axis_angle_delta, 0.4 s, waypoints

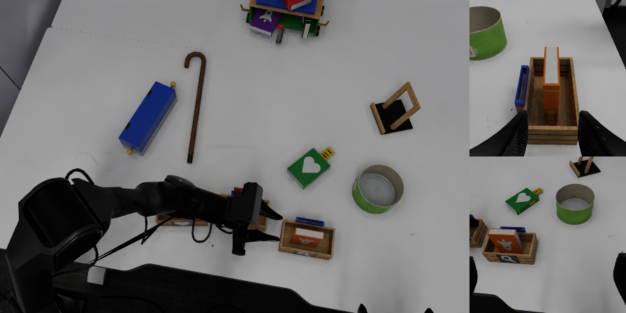R 101 -280 240, 84 17 -51, 14 -99 -9, 99. L 241 -79 87, 1 -87 -49, -100 -2 0, 38. Camera 30 -37 944, 38 7 -92, 19 -98 0

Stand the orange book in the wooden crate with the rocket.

left position: 0.3 -4.4 -2.2; rotation: -0.87 0.33 0.36 0.9; gripper: 3.8
